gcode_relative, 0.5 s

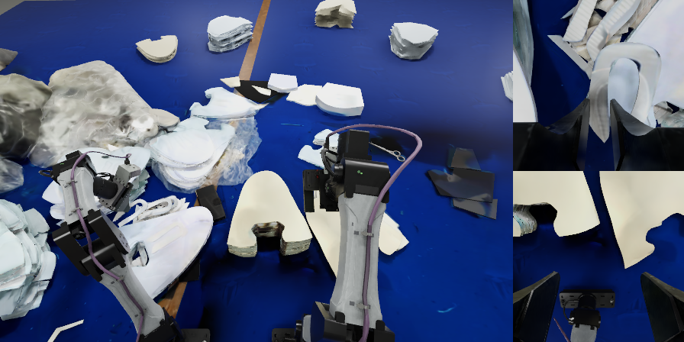R 273 -233 313, 45 -1 -89, 0 -100 0, 87. L 385 413 132, 30 -25 -92, -57 -82 4, 21. Camera -49 -56 873, 62 1 -78, 0 -100 -1

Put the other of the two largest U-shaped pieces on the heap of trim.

T2 G91 G1 X70.9 Y-52.6 Z-56.2 A-0.9 B-3.0 C-18.9 S0.0
